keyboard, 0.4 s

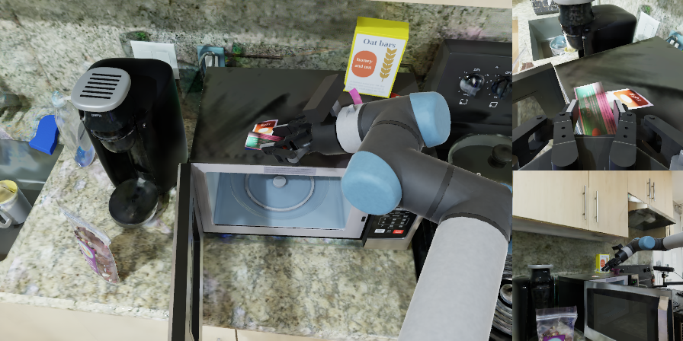R 38 583 539, -71 58 40, 48 -1 88, 41. Camera 920, 0 78 62, 100 0 0

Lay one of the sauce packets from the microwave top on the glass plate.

> a7 s34 e13 x40
